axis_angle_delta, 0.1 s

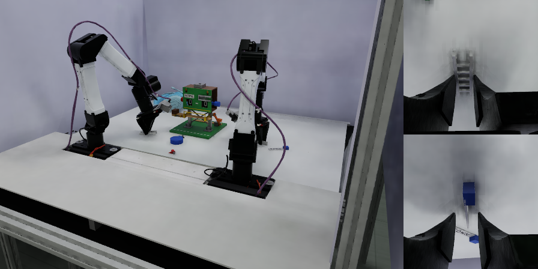R 337 -267 16, -1 -1 -100, 98 -22 -1, 30. L 229 212 17, 12 -36 -93, -95 -31 0, 23. Camera -878 -591 513, 84 41 -36, 44 -90 0

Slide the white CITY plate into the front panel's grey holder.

right position: 0.6 -0.2 0.2; rotation: -0.23 -0.85 -0.47 2.3; gripper: 0.0
left position: 0.3 0.6 1.5; rotation: 0.58 -0.25 0.77 4.7; gripper: 0.8
